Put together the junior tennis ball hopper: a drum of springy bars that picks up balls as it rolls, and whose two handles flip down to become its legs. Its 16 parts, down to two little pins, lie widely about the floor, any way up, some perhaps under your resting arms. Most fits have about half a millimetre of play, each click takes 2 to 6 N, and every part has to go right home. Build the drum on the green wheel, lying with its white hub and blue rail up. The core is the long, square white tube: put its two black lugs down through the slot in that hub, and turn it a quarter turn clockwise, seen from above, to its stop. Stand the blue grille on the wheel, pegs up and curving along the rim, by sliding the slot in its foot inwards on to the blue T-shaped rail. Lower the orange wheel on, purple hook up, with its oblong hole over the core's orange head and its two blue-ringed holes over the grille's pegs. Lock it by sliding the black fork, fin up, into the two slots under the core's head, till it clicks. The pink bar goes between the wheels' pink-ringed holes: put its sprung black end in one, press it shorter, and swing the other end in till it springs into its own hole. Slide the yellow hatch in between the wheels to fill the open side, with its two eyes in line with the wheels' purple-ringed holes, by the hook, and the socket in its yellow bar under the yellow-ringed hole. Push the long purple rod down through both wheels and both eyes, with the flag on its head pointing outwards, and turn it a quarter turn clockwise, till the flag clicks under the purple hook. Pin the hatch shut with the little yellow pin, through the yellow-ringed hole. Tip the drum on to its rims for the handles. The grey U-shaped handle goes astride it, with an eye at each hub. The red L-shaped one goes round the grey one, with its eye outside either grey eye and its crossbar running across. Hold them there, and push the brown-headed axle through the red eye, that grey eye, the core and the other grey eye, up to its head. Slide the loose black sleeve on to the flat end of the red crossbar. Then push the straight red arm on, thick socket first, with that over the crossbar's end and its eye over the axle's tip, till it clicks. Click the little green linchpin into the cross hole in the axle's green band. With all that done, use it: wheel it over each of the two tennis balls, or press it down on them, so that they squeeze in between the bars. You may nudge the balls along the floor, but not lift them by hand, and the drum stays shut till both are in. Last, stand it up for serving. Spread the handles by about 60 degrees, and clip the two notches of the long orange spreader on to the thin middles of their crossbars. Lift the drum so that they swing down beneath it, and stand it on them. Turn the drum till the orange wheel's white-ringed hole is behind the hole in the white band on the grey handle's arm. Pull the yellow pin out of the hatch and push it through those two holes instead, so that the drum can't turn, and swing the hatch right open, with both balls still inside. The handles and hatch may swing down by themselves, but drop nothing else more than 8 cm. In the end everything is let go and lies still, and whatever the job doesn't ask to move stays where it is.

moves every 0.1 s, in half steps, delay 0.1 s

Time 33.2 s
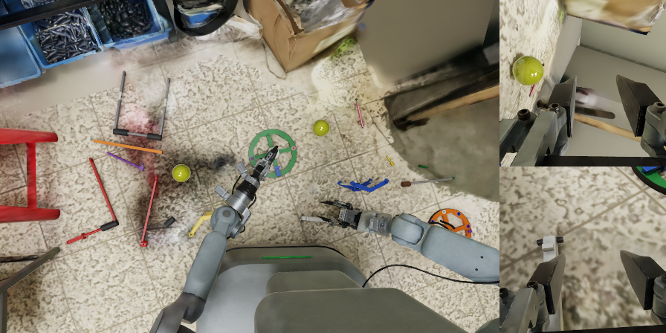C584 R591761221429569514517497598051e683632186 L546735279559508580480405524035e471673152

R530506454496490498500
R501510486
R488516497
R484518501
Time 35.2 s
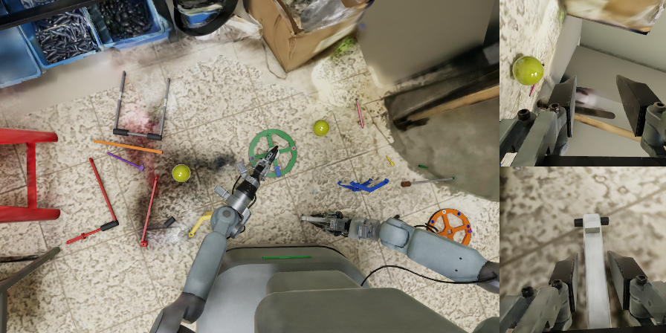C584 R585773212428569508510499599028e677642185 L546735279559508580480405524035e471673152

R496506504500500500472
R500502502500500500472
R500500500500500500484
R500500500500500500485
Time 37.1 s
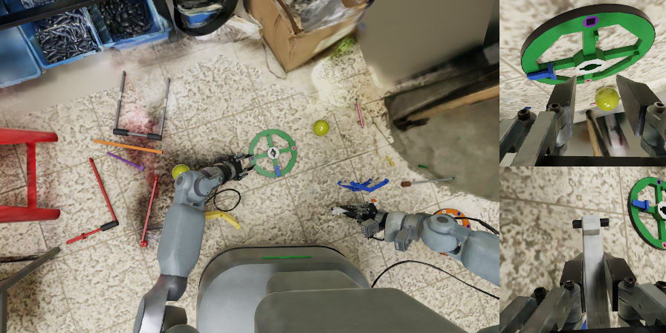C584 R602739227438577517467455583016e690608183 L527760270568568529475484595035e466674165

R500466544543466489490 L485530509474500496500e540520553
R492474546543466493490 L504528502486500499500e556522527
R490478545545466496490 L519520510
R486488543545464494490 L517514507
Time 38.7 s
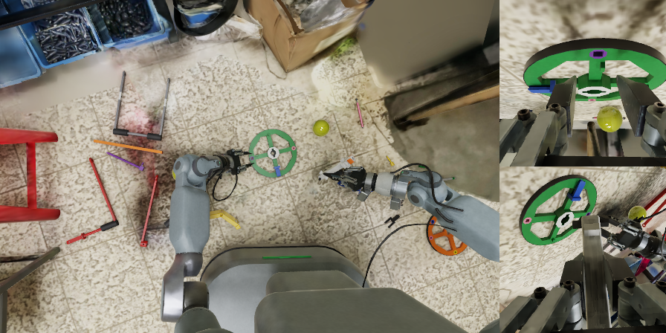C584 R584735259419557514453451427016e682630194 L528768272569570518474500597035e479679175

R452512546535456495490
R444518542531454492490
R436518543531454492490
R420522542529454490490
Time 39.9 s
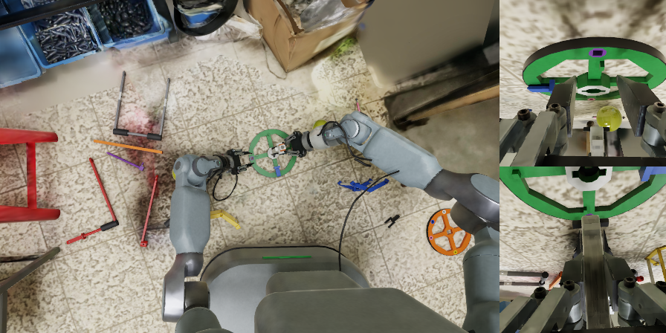C584 R545753277432571482525500403016e646648234 L528768272569570518474500597035e479680175

R508550503
R500526502
R504510498e495490512
Re501488512
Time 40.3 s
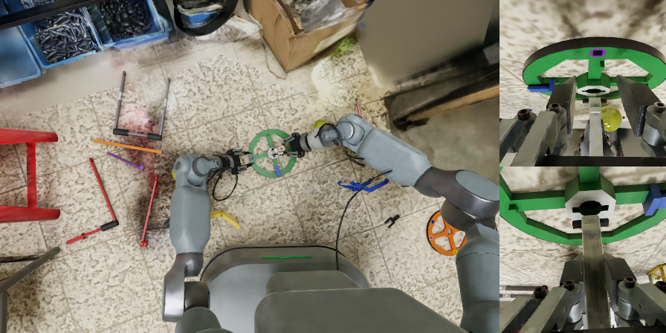C584 R546761277433572482525500403016e641649236 L528768272569570518474500597035e479680175

hold
hold
hold
hold
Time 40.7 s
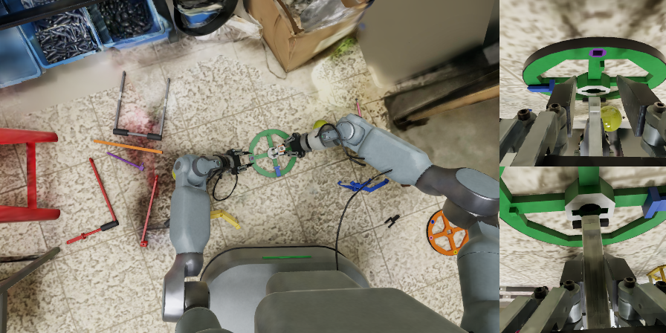C584 R547761277433572482525500403016e641648237 L528768272569570518474500597035e479680175

hold
R500504500 L512514505500500500493
R500508500 L521524508500500500493
R500510502 L525524508500500500495
R498510498e488486519 L519520508
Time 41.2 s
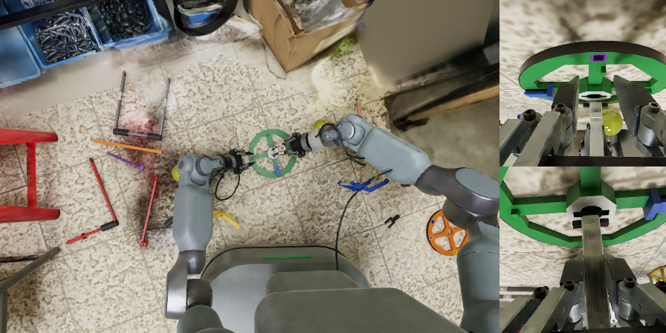C584 R547762277433572483525500403016e641648238 L530771272569570518474500597030e481680177

R498506498e492482521 L509510507
R504504500 L510508505
L509510507
L514510505
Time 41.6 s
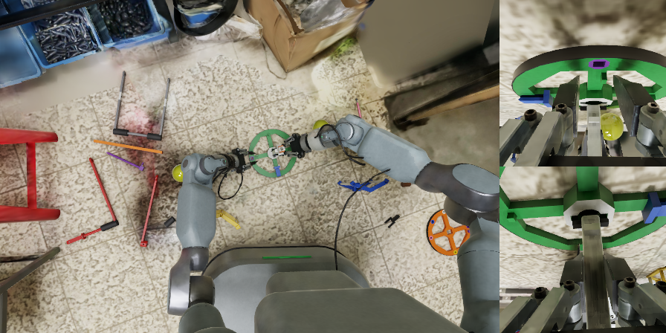C584 R547763277433572482525500403016e640646240 L533774273569570518474500597029e482680179

L512510505
Re495486514 L512510505
Re495486516 L510510505
R504502500 L506506504500500500471e491498507
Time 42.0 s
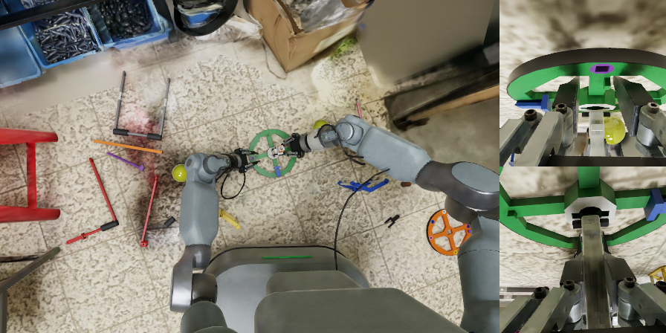C584 R546763277433572482525500403016e640645241 L535776274569570518474500597029e484681180

L502502504500500500471e488498505
L496502502500500500483
L496502502500500500485
L496502502500500502485
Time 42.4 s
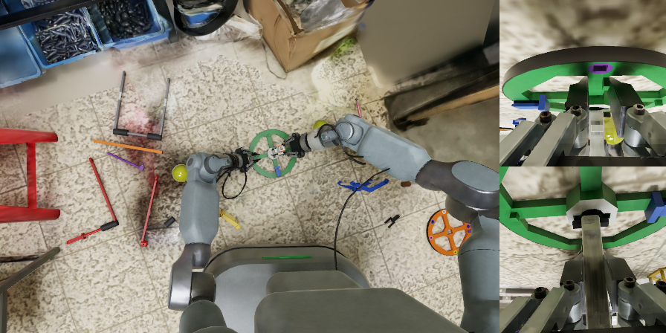C584 R547763277433572482525500403016e639645241 L536776274569570518474500597016e483680181

L496502502500500502485
hold
hold
hold
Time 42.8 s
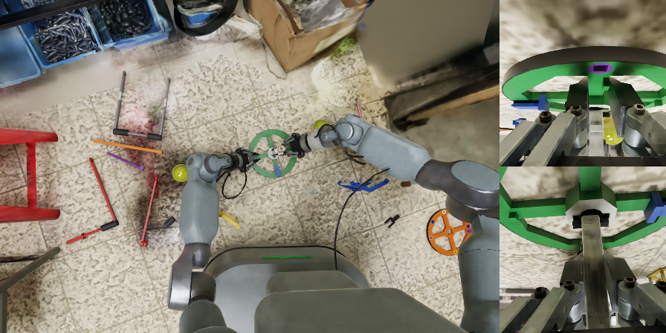C584 R547763277433572482525500403016e639644242 L536776274569570518475500597016e483680181

R500502498
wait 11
R500500498
hold
hold
hold
R500504498
R500508498
R500510500
R500510502
R500506500
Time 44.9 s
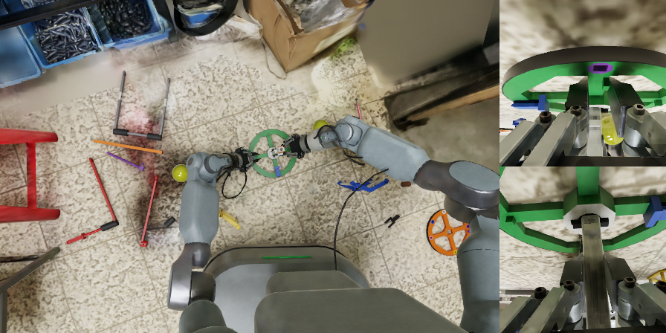C584 R547764277433572482525500403016e639645241 L536776274569570518475500597016e483680181

hold
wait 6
R500506502500502500490
R500512502
R500508500
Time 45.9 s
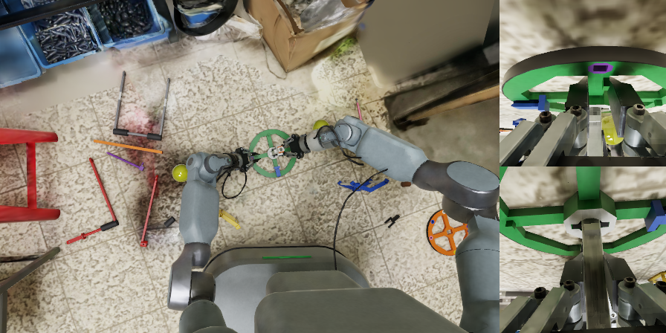C584 R547766277433572483525500403016e638646241 L536776274569570518475500597016e483680181

R500508502
R500512502
R500508502
hold
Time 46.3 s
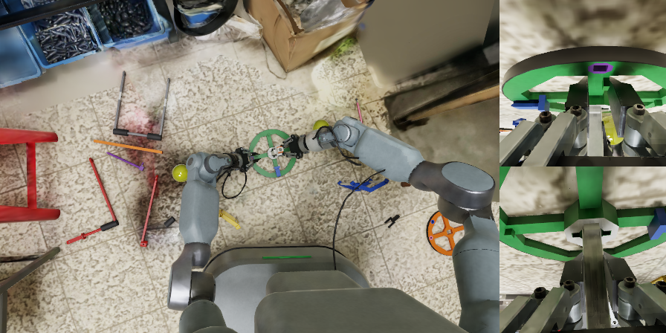C584 R547768277433572483525500403016e636647241 L536776274569570518475500597016e483680181

hold
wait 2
R500500502500518500490
R500500504500534500490
R500500498500536500490
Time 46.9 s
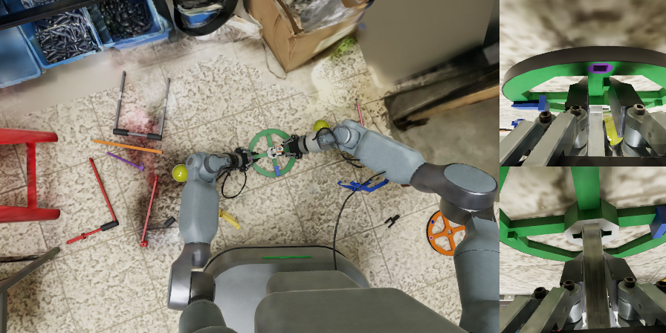C584 R546768278431572491512500401016e640648238 L535776275569570519474500597016e482680181

R500500498500536500490 L502500496
R500500498500536500490 L502500496
R500500498500536500490
R502500498500536500490
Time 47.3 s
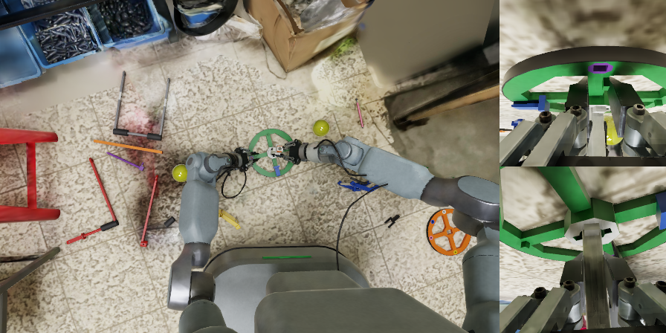C584 R546768278431572508489500401016e647649232 L535776275569570519474500597016e482680181

R502500498500536500490
R502500498500536500490
R502500498498536500490
R502500498498536500490
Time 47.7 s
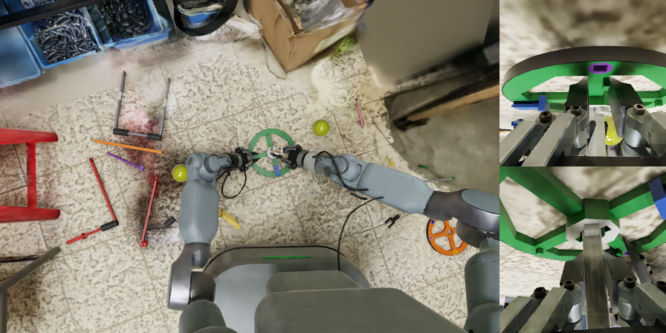C584 R546768279436572526462500407016e651652225 L535776275569570519474499597016e482680181

R502500496500536500490
R504500496500536500490
R502500496498536500490
R502500498498536500490
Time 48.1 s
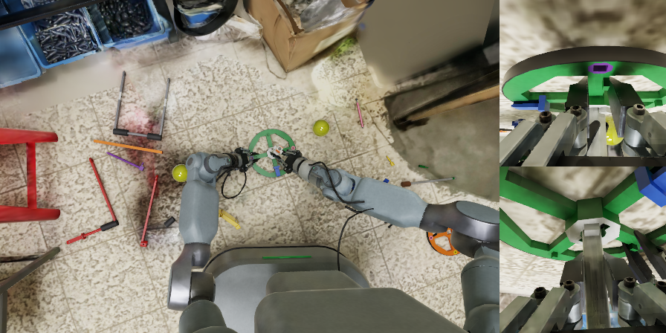C584 R547768279447572545436500423016e651657217 L535776274569570519474500597016e482680181

R502500498500536500490
R504502498500536500490
R504502500498536502490
R504502500498538500490
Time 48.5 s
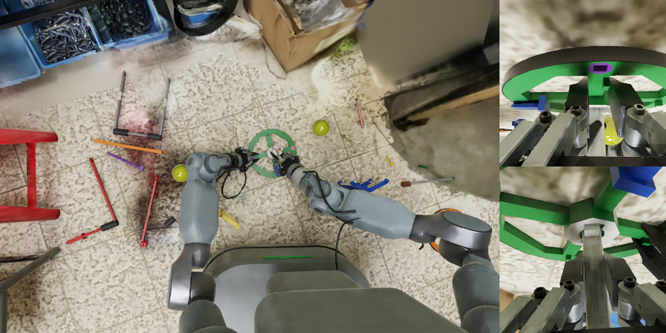C584 R547768279459572556420500440016e648663211 L535776274569570519474500597016e482680181

R504502500500538500490
R504502500500536500490
R504502500500536500490
R504502500500536500490
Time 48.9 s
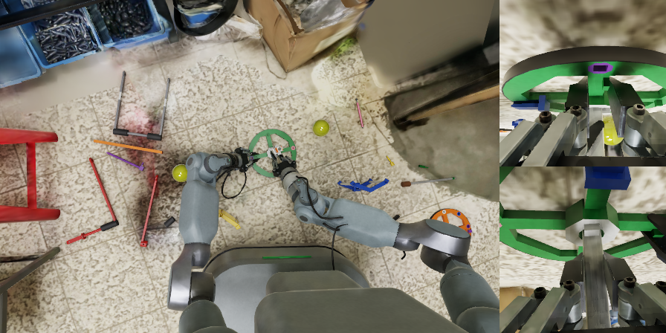C584 R547768279475572565407500464016e640669206 L535776274569570519474500597016e482680181

R504502500498536502490
R504502500498522502490
R502502500500506500490
hold
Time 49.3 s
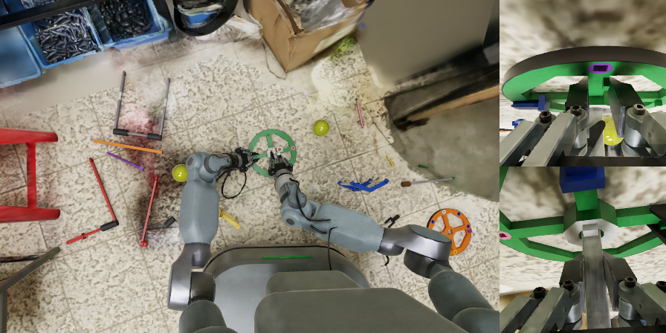C584 R548768279488572568402500483016e633674202 L535776274569570519474500597016e482680181

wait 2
R502500502500502500514
R502500502500502500512
R502500500500500500509
hold
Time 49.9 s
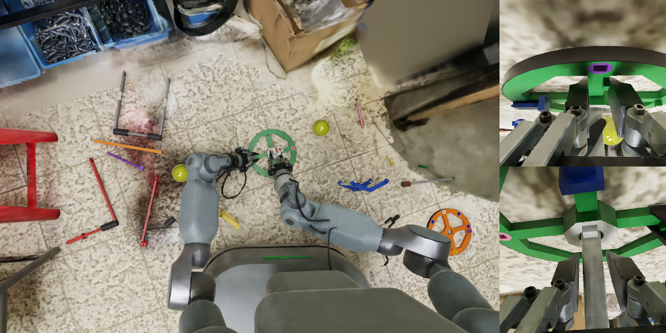C584 R548768279488572568401500483026e632674202 L535776274569570519474500597016e482680181

hold
hold
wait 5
R503486486
R504470470
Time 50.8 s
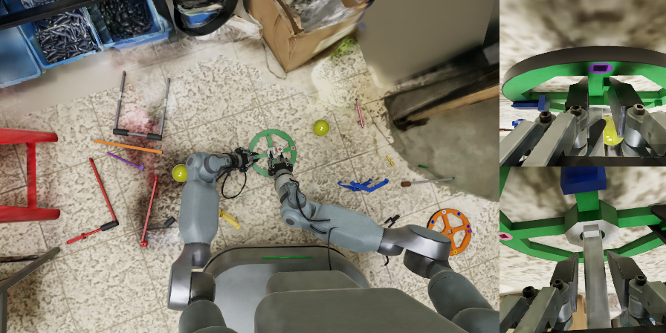C584 R548767279488572568401500483027e633674201 L535776274569570519474500597016e482680181

R501460458
R500456454
R519448457500498502523
R537442461500496502523
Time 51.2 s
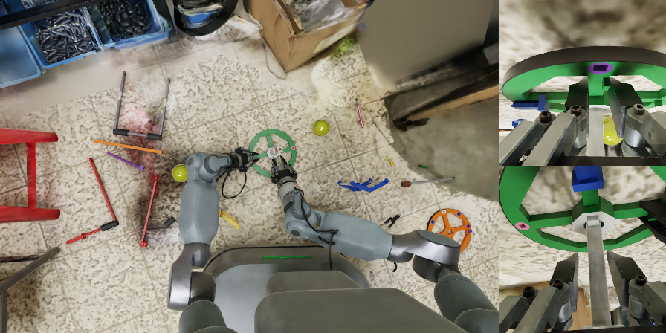C584 R550759272489572568401500483030e640671198 L535776274569570519474500597016e482680181

R568434473500492500515
R584428481500490502500
R595426486500492502500
R589422487500492502500
